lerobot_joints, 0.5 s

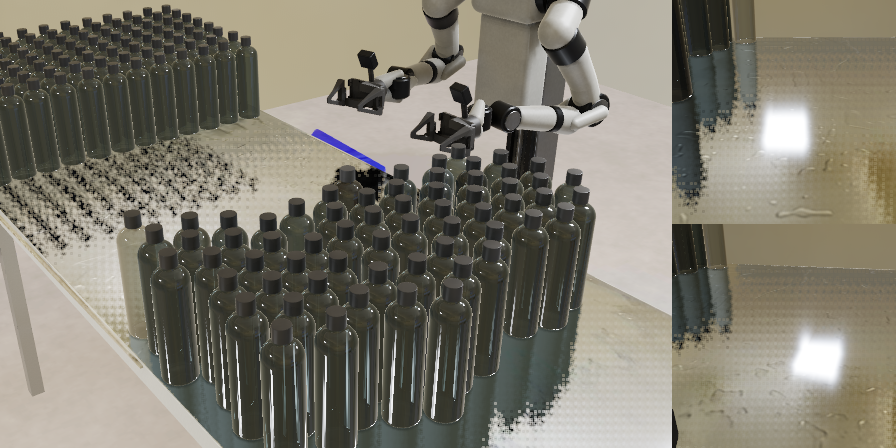R joints 37 35 -4 -148 13 9 7, 471 -141 122, 98 20 1, 20 -98 -1, 89. L joints 40 18 -10 -147 -3 13 6, 479 146 118, 100 -4 0, -4 -100 0, 89. Torso joints 692. Base. Camera 1730 1309 810, -57 -67 -47, -76 65 0
{"right_j1.pos": 37.3, "right_j2.pos": 34.5, "right_j3.pos": -4.4, "right_j4.pos": -148.1, "right_j5.pos": 13.4, "right_j6.pos": 8.7, "right_j7.pos": 7.3, "right_grip.pos": 99, "left_j1.pos": 40.3, "left_j2.pos": 17.9, "left_j3.pos": -9.5, "left_j4.pos": -147.1, "left_j5.pos": -2.8, "left_j6.pos": 13.1, "left_j7.pos": 6.2, "left_grip.pos": 99, "t1.pos": 692.1, "forward.pos": 0.0, "left.pos": 0.0, "turn_left.pos": 0.0}

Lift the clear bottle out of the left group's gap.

{"right_j1.pos": 37.3, "right_j2.pos": 34.5, "right_j3.pos": -4.4, "right_j4.pos": -148.1, "right_j5.pos": 13.4, "right_j6.pos": 8.7, "right_j7.pos": 7.3, "right_grip.pos": 100, "left_j1.pos": 40.3, "left_j2.pos": 17.9, "left_j3.pos": -9.5, "left_j4.pos": -147.1, "left_j5.pos": -2.7, "left_j6.pos": 13.1, "left_j7.pos": 6.2, "left_grip.pos": 99, "t1.pos": 692.1, "forward.pos": 25.0, "left.pos": -0.1, "turn_left.pos": 0.2}
